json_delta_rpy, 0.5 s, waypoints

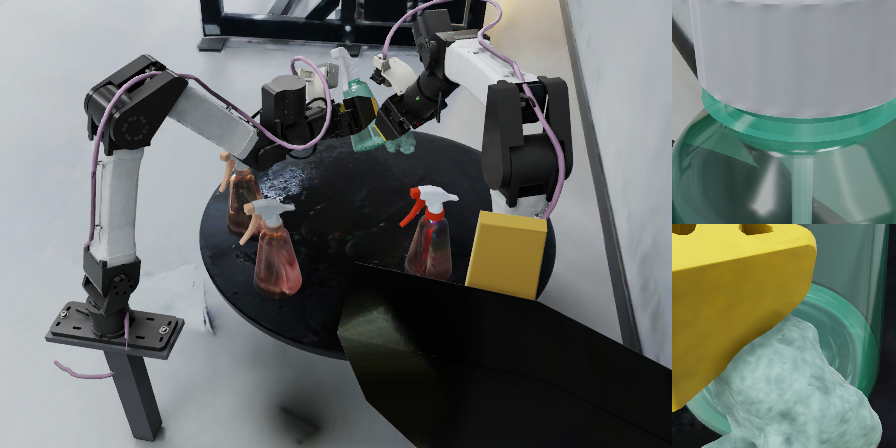R 377 -99 215, 37 46 -81, 82 -57 4, 42. L 418 -32 220, 77 -64 -5, -53 -68 50, 61. Camera -655 -185 838, 76 14 -64, 18 -98 0

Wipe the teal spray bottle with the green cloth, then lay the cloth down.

{"right": {"position": {"x": -6.8, "y": -1.8, "z": -23.1}, "rotation": {"roll": -0.4, "pitch": 1.5, "yaw": -0.1}, "grip": 0.40}, "left": {"position": {"x": -1.3, "y": -1.2, "z": -6.4}, "rotation": {"roll": 1.5, "pitch": 0.9, "yaw": -0.4}, "grip": 0.59}}
